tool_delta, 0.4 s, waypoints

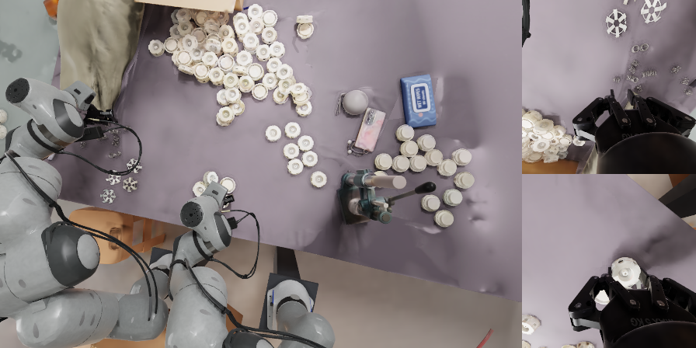R -226 1011 -102, 2 100 1, -95 2 -31, 61. L -633 906 209, 0 100 0, -99 -1 -15, 35. Camera 1025, -6 100 1, 100 6 0

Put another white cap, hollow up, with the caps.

R501497419500500500461 L500500500500500500499
